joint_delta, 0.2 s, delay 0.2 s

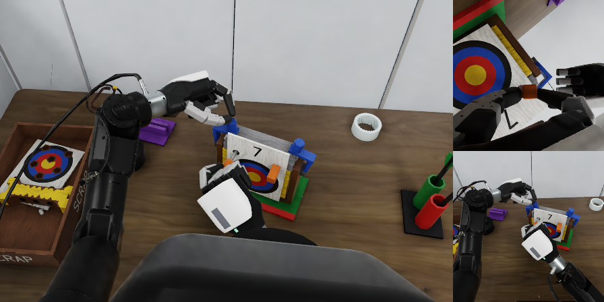R joints -13 -1 37 -1 -139 10 -14, 466 39 144, 97 4 -26, 13 78 61, 16, tips -5 125 180, -4 159 176, -14 122 115, -33 124 111, -52 128 109. L joints -43 8 11 30 23 10 -59, 558 31 198, -34 -86 -38, 93 -37 0, 4, tips 9 133 173, 7 154 171, 17 123 114, 36 124 110, 55 128 108. Camera -3 21 815, 61 2 -79, 4 -100 0

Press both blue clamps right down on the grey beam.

R500501500496499499503484t500500500i500500500m500500500r500500500 L512493487473505522509499m500500500
